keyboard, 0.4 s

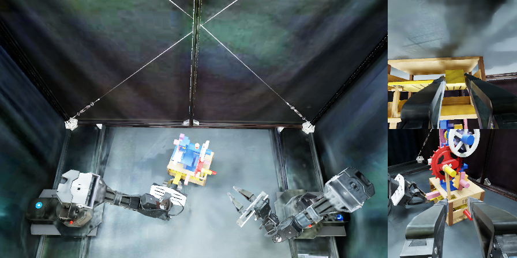R 182 1035 261, -72 3 70, 70 -3 72, 25. L -42 1184 340, 22 71 67, -95 1 31, 24. Camera 1231, 3 89 45, 100 -3 0

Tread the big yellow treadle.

L> f10 x5
